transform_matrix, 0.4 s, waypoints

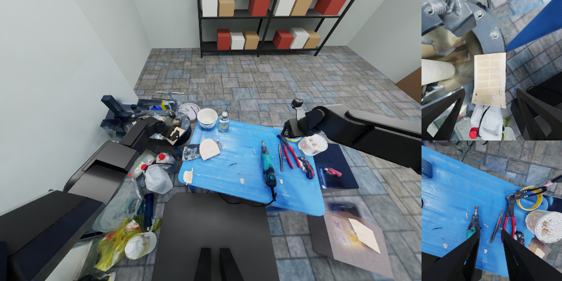R 498 -303 146, 26 4 -96, 14 -99 0, 40. L 619 268 -44, 30 -19 -94, -53 -85 1, 93. Base. Camera 218 25 568, 50 0 -87, 1 -100 0
right matrix: 0.955 0.145 0.260 0.498 0.139 -0.989 0.040 -0.303 0.263 -0.002 -0.965 0.146; gripper: 0.040
left matrix: 0.797 -0.528 0.295 0.619 -0.492 -0.849 -0.190 0.268 0.351 0.006 -0.936 -0.044; gripper: 0.093
base: 0.000 0.000 0.000

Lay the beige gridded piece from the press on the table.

right matrix: 0.956 0.131 0.262 0.497 0.127 -0.991 0.035 -0.315 0.265 0.000 -0.964 0.148
left matrix: 0.798 -0.526 0.296 0.619 -0.491 -0.851 -0.188 0.268 0.350 0.005 -0.937 -0.045
base: 0.000 0.000 0.001
